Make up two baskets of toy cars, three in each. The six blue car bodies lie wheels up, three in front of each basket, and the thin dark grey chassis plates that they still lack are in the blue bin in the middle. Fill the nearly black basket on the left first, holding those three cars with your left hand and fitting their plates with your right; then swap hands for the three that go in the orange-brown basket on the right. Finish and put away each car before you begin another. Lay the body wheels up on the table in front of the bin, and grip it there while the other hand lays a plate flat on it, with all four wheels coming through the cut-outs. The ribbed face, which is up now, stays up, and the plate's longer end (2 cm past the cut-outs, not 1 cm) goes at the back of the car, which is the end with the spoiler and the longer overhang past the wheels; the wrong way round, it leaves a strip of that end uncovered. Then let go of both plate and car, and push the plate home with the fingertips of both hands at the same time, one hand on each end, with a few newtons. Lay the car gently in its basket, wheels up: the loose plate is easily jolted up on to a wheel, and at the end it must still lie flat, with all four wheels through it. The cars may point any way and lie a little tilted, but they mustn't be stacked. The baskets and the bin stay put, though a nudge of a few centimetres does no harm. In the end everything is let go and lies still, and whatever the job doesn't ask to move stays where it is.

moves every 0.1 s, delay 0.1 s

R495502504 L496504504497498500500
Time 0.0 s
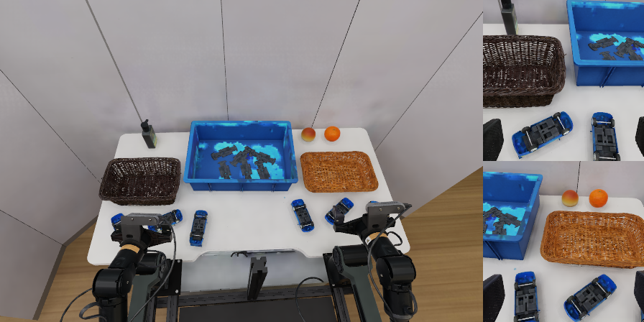C556 R582685332494549587600496509100 L434689325508554584600492496100

R489504509498499500500 L491507509495496501500
R478508517493495502495 L481516519494492501492
R470510524488490504495 L471522527494488502492
R461512530476482509494 L468524527494486503493
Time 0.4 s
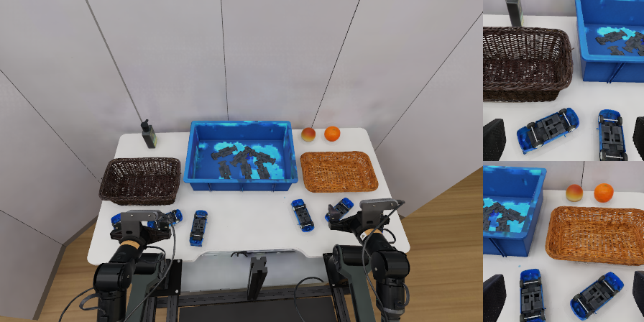C556 R578687335491554584599498511097 L430693328504559581600493500094

R461512530470478512500 L468522525495484505500
R468506523476482509500 L479513516497488504500
R460509527474487505495 L484510511487489504500
R452512537470491501495 L486510508476489504500
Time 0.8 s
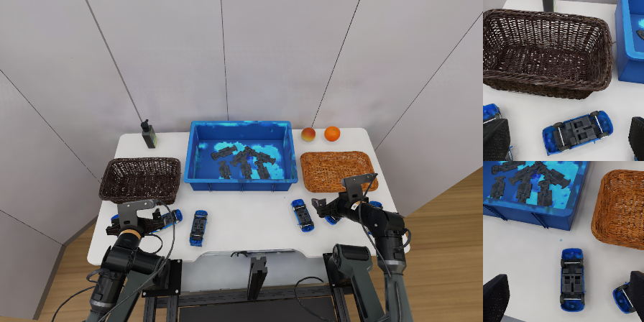C556 R565691342468575558594516531091 L421700334490565575599498515089

R444516550473497496494 L486511505474489502500
R460511537485500496495 L489506504483495499500
R459511536489502495500 L494506506486499495500
R455513540492503493495 L495506508492502494495
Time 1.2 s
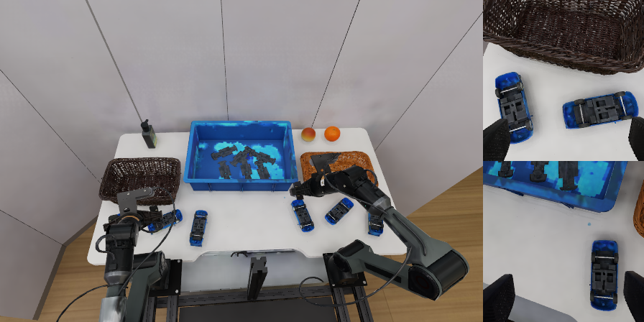C556 R550697354469590531593521531084 L416704334480582554596505527089

R443517548494503492500 L493506508495502493495
R441523550497504492493 L493506507502502494500
R440523551502504493495 L494505508507502495500
R440525550505503493493 L489511507503499496500
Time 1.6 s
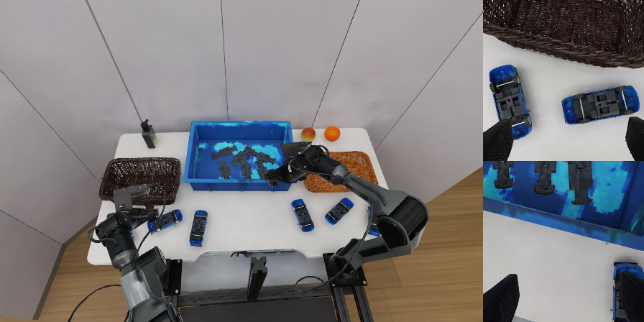C556 R531704367479595524595514527076 L414706335486586550596500527085

R440527549507503494495 L485517506497496496500
R440530548509502495493 L473529504488490495491
R440532546510501496495 L463538501481485494491
R442535543510500497494 L457544497478482494490
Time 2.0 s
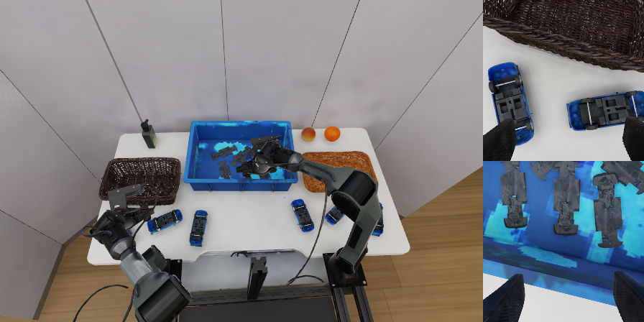C556 R511715382487594530597505525067 L408713336489589544595496532079

R443537540511500498500 L455543496478482494494
R451534532509500499495 L460536497483485495495
R458530526507499499500 L464530497486487496500
R470520518503499500500 L474521498491491497500
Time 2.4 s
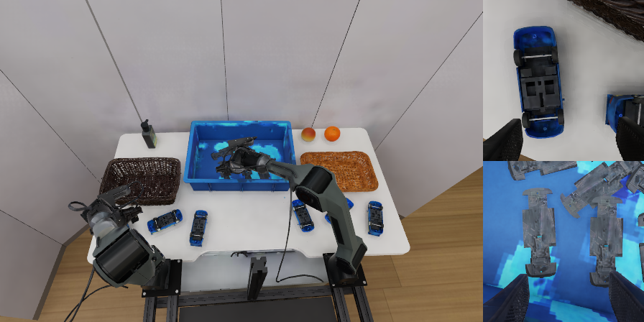C556 R493729393490592538597500525060 L396728334492598519587498549069

R480512513 L481514499494493498500
R490504507 L489507500497496499500
R496500503 L494503500
L496501501
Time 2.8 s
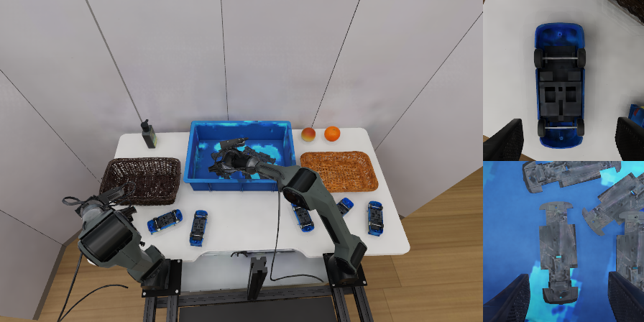C556 R486734397489591540597500525060 L391732333494599512584499555069

L497501501
L497501501
L497501501
L497501501
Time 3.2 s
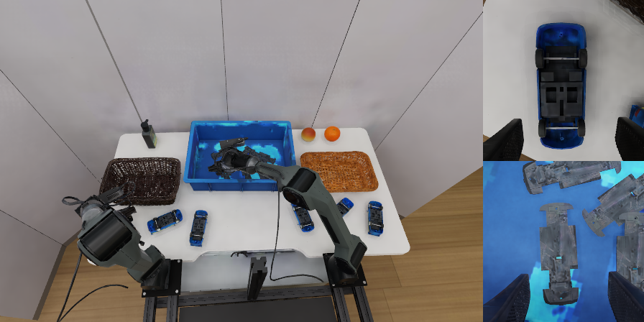C556 R486733397489591540597500525060 L391732333494599511583499555069

L498500500
hold
hold
hold
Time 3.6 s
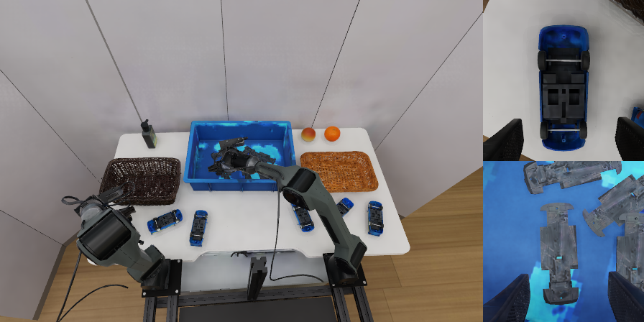C556 R486733397490591540597500525060 L390732333494599511583499556069

hold
R498505503 L499504501
R497511506 L497507502
R493522512500499499500 L495516503500501500500
R491530518500498500500 L494523504
R492533519 L495528504
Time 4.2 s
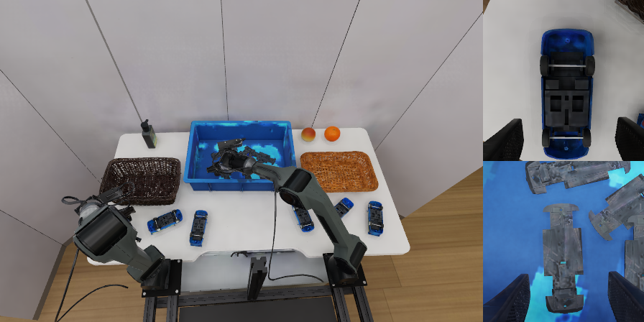C556 R484738398490591540596499526060 L388735334493599511583499556069

R493532518 L498529503
R496526515 L500525502
R497521512 L502521502
R498513509 L503515501
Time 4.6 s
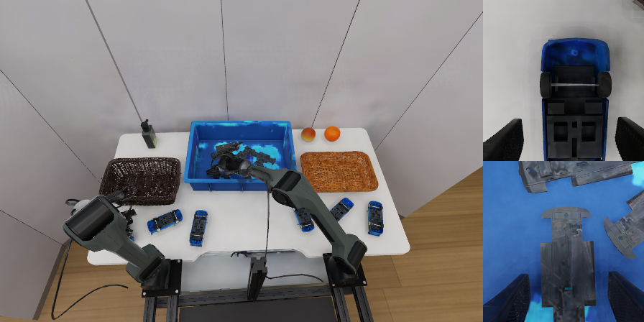C556 R482749402491592539596498527060 L386744335493599511584500555069

R497507507 L503511500
R500506506 L504506499
R501506505 L504504498
R502506504 L505503498
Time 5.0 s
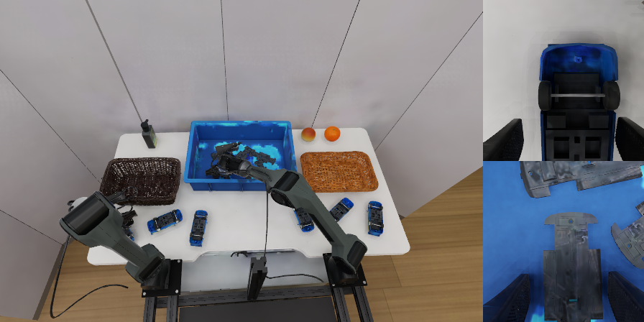C556 R481751403489591540596500528060 L386747336492599511584500555069

R503506503 L505502498
R503505503 L505502498
R503506503 L505502498
R503505502 L504502498
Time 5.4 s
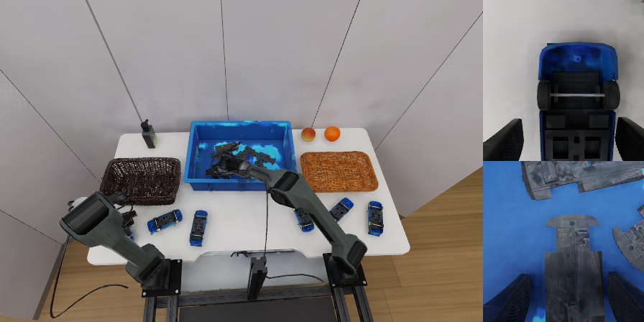C556 R481751404488591540596500528059 L386747335493599511583500555069

R503505501 L503501499
R503505500
R503505499
R503504499
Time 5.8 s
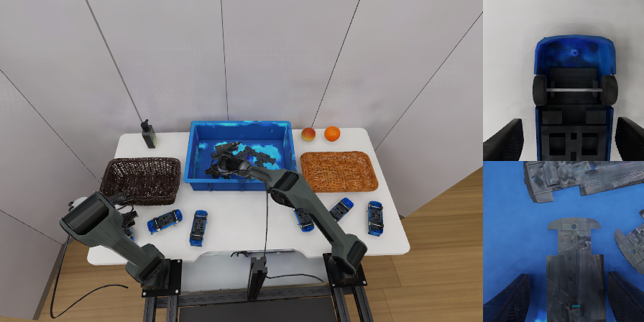C556 R480751404488591541596501528059 L387747335494599511583499555069

R503504498499500498489 L500500500500501500479
R503504498499500498489 L500500500500501500479
R503504498499500498482 L500500500500501500482
R503503498499500498486 L500500500500500500491
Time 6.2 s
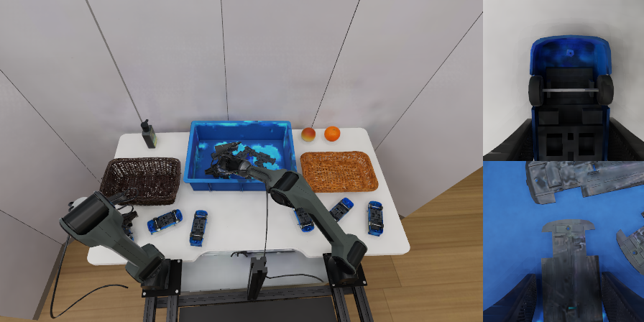C556 R480751404487590541596501528047 L387747335494599511584499555049

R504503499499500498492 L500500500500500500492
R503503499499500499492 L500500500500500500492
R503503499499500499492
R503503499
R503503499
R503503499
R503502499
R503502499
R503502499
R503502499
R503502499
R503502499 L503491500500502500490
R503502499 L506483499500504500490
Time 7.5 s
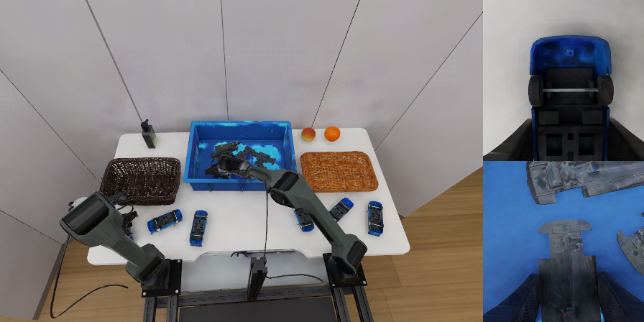C556 R480751404487590541596501528044 L387747335494599511584499555049

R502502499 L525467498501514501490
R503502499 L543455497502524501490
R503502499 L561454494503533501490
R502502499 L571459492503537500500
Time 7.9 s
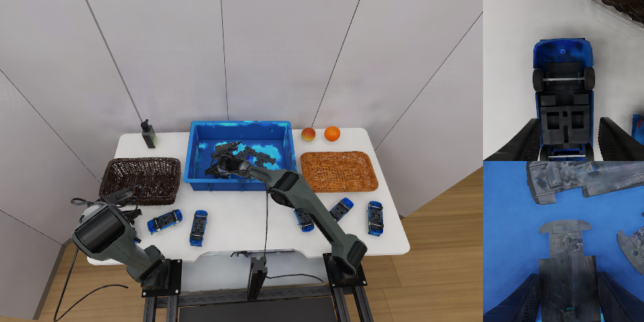C556 R480751404487590541596501528044 L395736336493599516592500540041

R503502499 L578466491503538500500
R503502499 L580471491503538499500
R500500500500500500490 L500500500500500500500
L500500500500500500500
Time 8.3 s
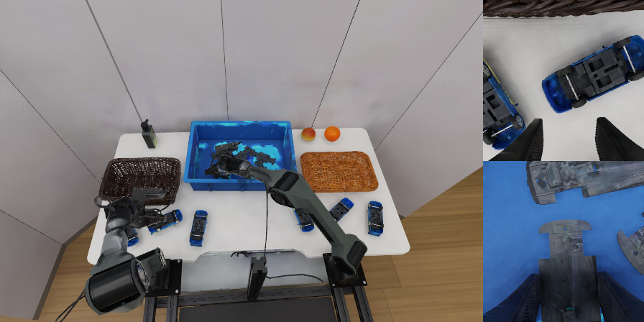C556 R480751404487590541596501528044 L418726336501598521600499500039

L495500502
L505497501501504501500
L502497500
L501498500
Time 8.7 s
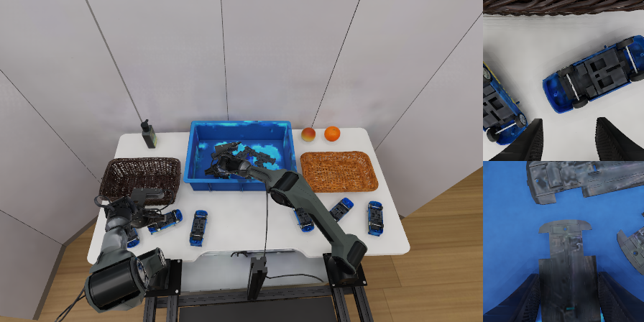C556 R480751404487590541596501528044 L417726336500598521600499502039

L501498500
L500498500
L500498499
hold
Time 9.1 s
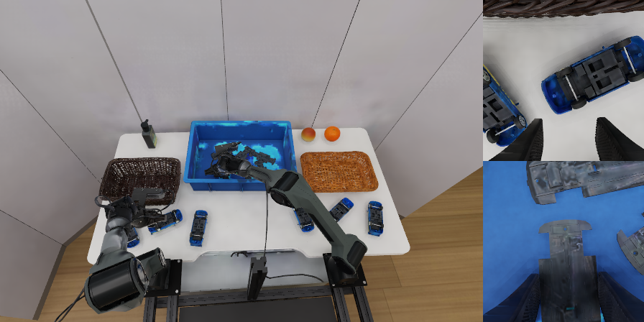C556 R480751404487590541596501528044 L418726336500598521600500501039

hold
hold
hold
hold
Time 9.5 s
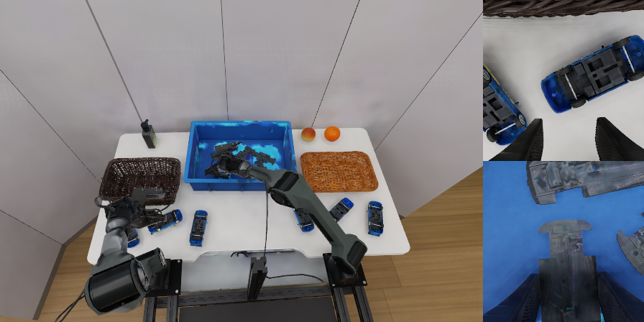C556 R480751404487590541596501528044 L418726336500598521600499501039

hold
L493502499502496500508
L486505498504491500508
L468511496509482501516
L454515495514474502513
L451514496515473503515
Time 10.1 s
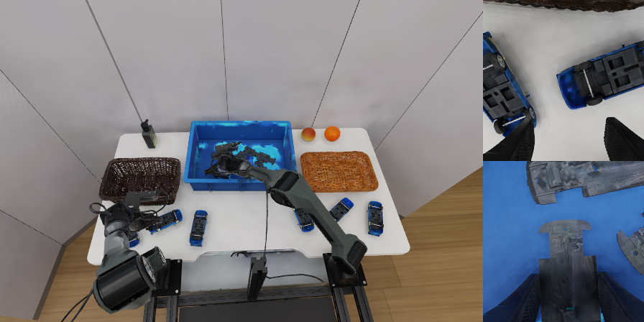C556 R480751404487590541596501528044 L411728333497597525599500515055

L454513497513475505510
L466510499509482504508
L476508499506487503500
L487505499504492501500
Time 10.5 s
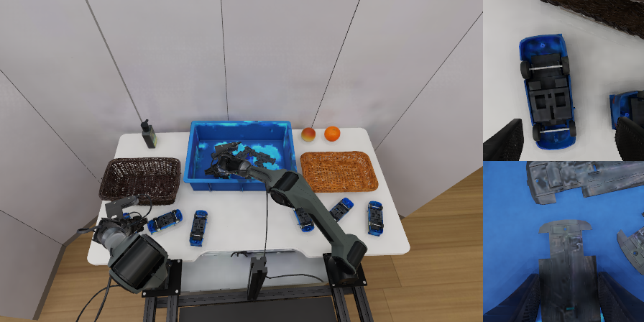C556 R480751404487590541596501528044 L398731332484592536592501539069

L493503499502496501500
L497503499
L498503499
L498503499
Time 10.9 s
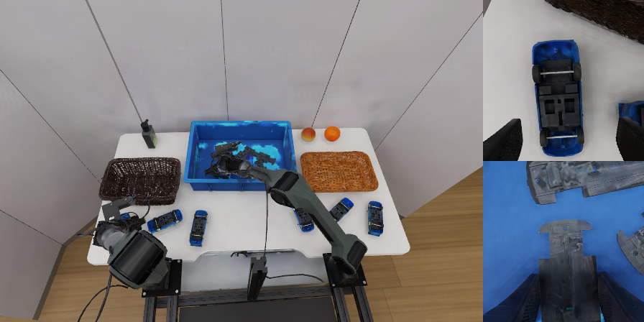C556 R480751404487590541596501528044 L396732332482591538591501542070

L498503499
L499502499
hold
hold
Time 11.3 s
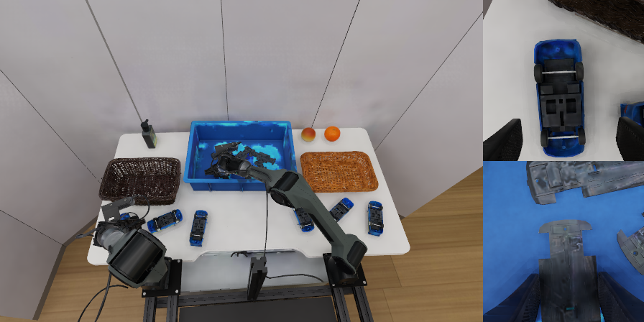C556 R480751404487590541596501528044 L396732332481591537590501543070

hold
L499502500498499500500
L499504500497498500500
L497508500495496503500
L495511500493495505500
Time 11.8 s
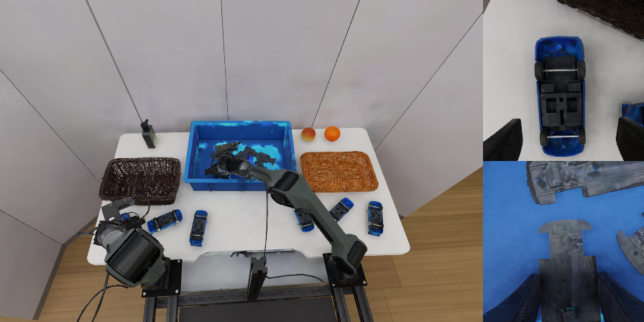C556 R480751404487590541596501528044 L396733332481592535589501546070

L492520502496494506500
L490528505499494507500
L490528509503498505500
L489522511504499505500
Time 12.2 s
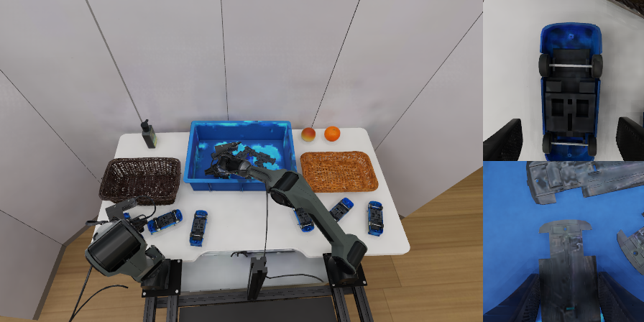C556 R480751404487590541596501528044 L394742331475593528586508551070

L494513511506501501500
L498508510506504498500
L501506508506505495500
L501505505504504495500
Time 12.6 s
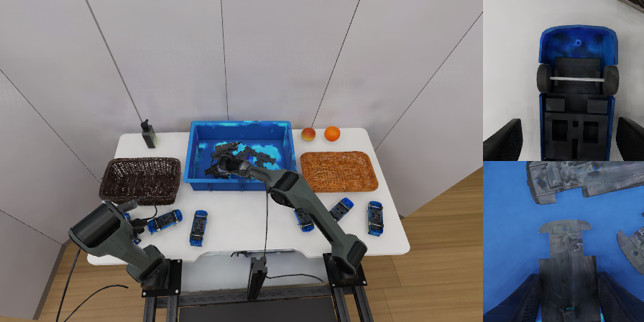C556 R480751404487590541596501528044 L392747333474591531586507551070

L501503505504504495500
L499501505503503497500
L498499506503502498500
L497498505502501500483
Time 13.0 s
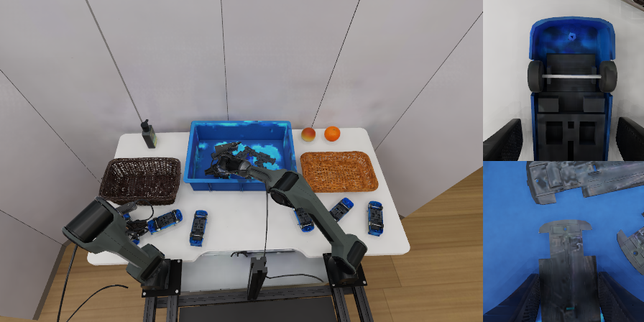C556 R480751404487590541596501528044 L393749334480592535588501548070

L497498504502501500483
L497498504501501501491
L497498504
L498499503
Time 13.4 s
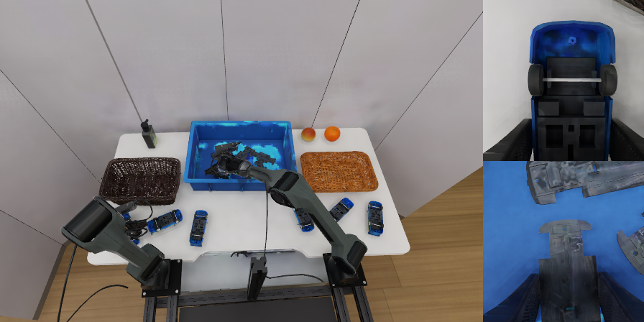C556 R480751404487590541596501528044 L392749334481591536588500548054

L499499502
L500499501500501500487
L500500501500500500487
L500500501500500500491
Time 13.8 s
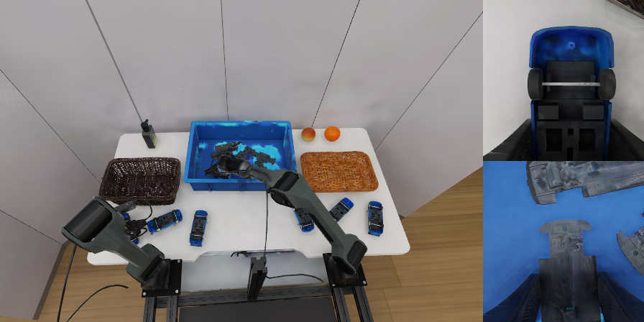C556 R480751404487590541596501528044 L392749335480591536588500548049

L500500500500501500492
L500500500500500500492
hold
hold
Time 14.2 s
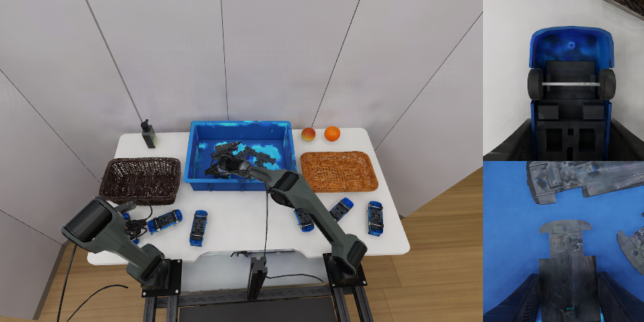C556 R480751404487590541596501529044 L392749335481591536588500548049

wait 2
L500499500500500501490
L500498500499499502490
L500495499498498505490
L500493498497497507490
